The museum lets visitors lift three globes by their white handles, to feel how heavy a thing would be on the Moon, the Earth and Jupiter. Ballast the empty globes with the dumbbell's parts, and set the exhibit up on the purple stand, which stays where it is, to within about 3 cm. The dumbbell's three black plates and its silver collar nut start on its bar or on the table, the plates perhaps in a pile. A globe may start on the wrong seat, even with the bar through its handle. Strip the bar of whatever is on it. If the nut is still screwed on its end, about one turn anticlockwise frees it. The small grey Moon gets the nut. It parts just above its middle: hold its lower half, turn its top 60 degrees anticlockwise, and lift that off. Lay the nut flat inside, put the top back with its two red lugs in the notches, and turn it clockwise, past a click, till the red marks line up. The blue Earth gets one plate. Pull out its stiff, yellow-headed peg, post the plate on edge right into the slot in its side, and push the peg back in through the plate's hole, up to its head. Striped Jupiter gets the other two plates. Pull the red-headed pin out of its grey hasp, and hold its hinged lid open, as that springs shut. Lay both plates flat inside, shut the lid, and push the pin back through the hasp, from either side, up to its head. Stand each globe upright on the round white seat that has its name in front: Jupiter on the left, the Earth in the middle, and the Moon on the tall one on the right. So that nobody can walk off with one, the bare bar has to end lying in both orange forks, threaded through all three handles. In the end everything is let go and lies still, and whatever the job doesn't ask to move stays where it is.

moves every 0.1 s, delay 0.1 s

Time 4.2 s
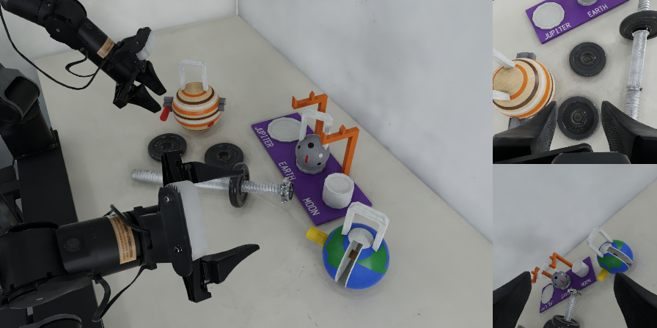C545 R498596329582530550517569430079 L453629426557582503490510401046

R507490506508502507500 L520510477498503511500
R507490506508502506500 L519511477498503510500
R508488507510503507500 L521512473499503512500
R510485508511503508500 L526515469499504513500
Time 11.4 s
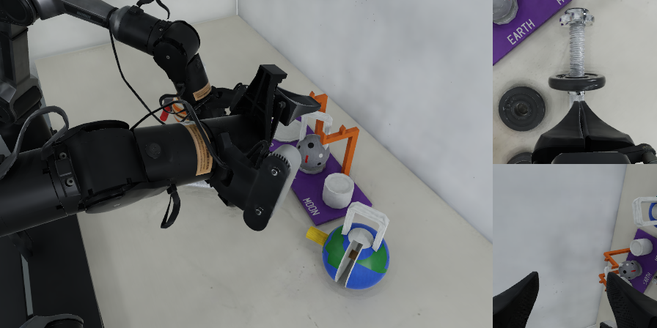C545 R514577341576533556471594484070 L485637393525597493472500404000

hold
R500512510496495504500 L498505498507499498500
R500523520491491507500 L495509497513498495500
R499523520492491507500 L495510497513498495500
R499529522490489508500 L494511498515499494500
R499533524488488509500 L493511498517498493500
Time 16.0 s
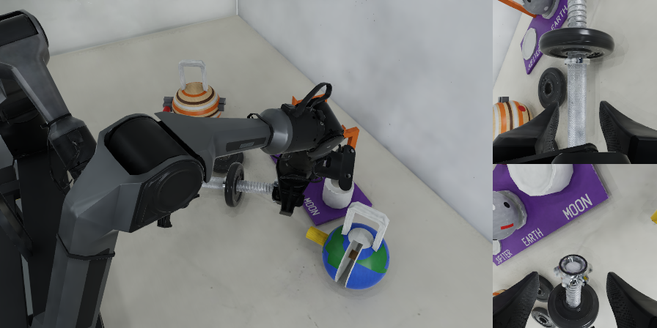C545 R516644381489592538478535409070 L472652390554563556490571430043

R497510504 L503506507
R495518508 L506511513
R495521510 L508514515500499500500
R497521510500500500500 L509514514
R499517509 L508512511
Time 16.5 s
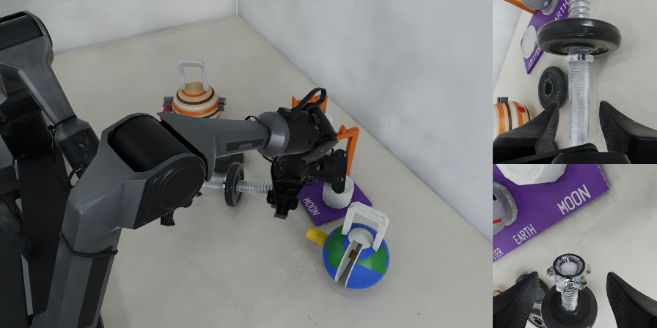C545 R513649382487593536479533408070 L473655393553562557490572431043

R501511508 L506509506
R502509507 L506507504
R502508507 L506507504
R502509507 L506507505
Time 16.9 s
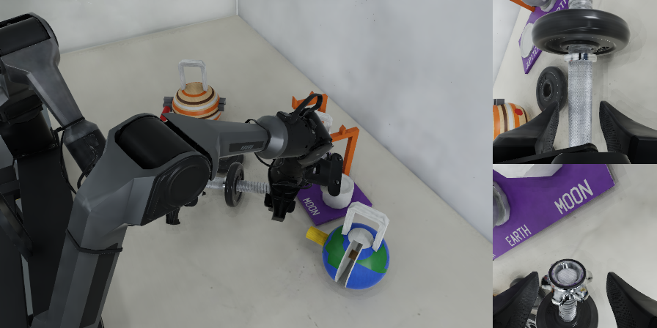C545 R513653383487593535480532407070 L474657396553562558490572431043

R501510507 L506507505
R501510507 L506507505
R501508506 L506506504
R502505505 L504505502
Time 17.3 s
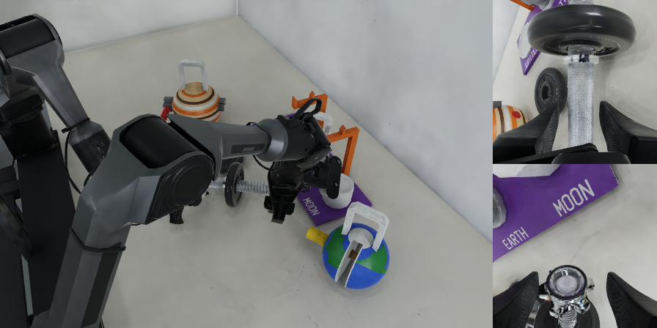C545 R513656384487593535480532407070 L476659398553562558490572431043

R502503504 L503503501
R502502504 L502502500
R502502504 L502502500
R502501504502501500460 L502502501498500500460
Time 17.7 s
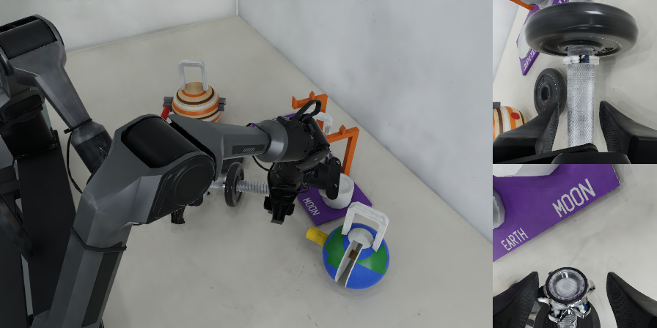C545 R513656385487593535480532408070 L476660398553562557490572431043

R502501503502501500460 L502501500498500500460
R501501502501501500460 L501501500499500500472
R500501499500500500460 L501500500499499500476
R499501499500500500460 L501500500499499500476
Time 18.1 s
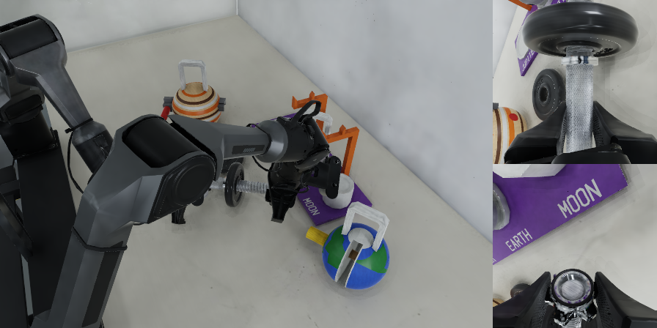C545 R513656386488592537479534408045 L476660398553563557490571431024

R499501499500500500460 L501500500499500500476
hold
hold
hold
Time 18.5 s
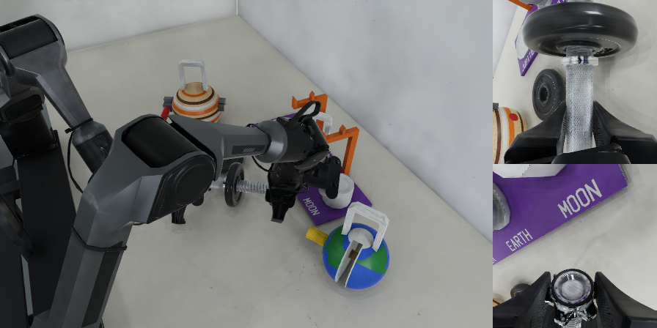C545 R513656386488592537479534408045 L476660398553563557490571431024

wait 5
L500501499492501502490
L500501499484502505490
L499501499479503506490
L499502498477504507490
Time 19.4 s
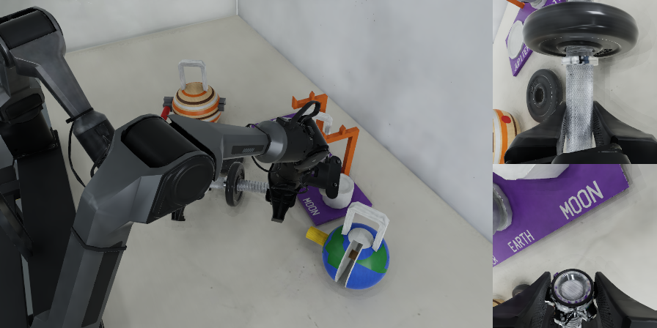C545 R513656386489592538479535409045 L477660398552570549487563424024

L498502496477504507490
L498502494476504507490
L498501494476504507490
L498501494476504507490
